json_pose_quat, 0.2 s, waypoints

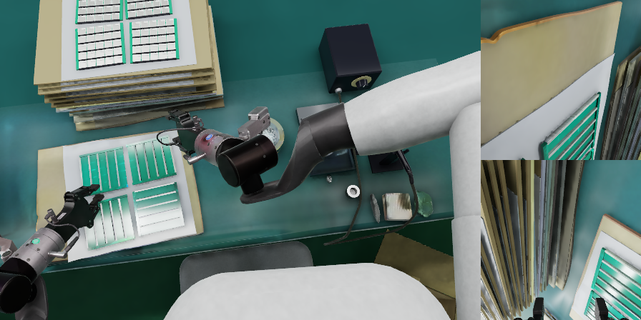R 434 117 117, 57 50 -65, -71 -10 -70, 46. L 334 314 51, 71 -36 -60, 66 6 75, 21. Camera 119 23 815, 31 -4 -95, -14 -99 0
{"right": {"position": [0.434, 0.117, 0.117], "rotation": [0.406, -0.735, 0.536, -0.092], "gripper": 0.046}, "left": {"position": [0.334, 0.314, 0.051], "rotation": [0.419, 0.665, 0.598, 0.161], "gripper": 0.021}}

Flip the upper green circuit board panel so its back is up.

{"right": {"position": [0.435, 0.116, 0.118], "rotation": [0.405, -0.734, 0.538, -0.093]}, "left": {"position": [0.334, 0.316, 0.069], "rotation": [0.415, 0.667, 0.597, 0.161], "gripper": 0.041}}
